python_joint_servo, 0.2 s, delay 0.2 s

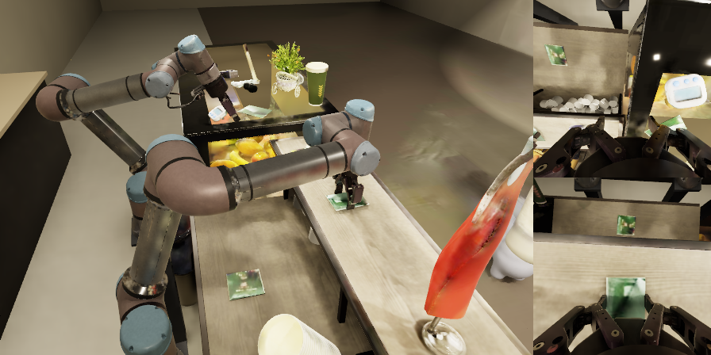R joints 98 -69 67 -88 -90 9, 618 -83 313, 0 -1 -100, 0 100 -1, 75. L joints 73 -126 111 -102 -82 -15, 375 367 424, 47 0 -88, 0 100 -1, 88. Camera 131 -857 1019, 24 78 -58, 96 -28 1
right.servo_j([1.713, -1.203, 1.178, -1.533, -1.570, 0.153])
right.gripper.move(0.075)
left.servo_j([1.277, -2.192, 1.941, -1.781, -1.439, -0.254])
left.gripper.move(0.088)

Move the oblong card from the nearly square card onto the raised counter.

right.servo_j([1.711, -1.205, 1.192, -1.547, -1.567, 0.153])
right.gripper.move(0.088)
